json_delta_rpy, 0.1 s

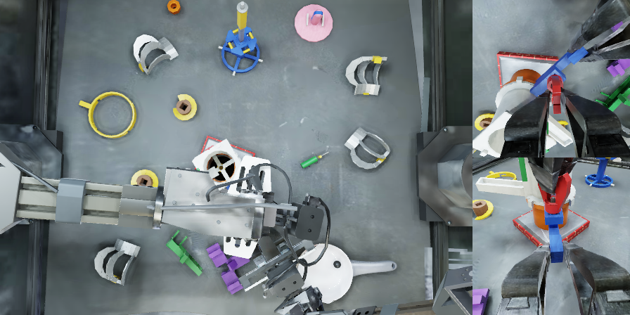R -88 -26 70, 83 50 -25, 51 -86 0, 13. L -46 -2 125, 0 1 -100, -98 20 0, 7. Camera -4 6 721, 6 0 -100, 0 -100 0

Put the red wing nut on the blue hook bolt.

{"right": {"position": {"x": -0.4, "y": 0.1, "z": 0.0}, "grip": 0.00}, "left": {"rotation": {"roll": 0.1, "pitch": 0.1, "yaw": -10.9}, "grip": 0.00}}
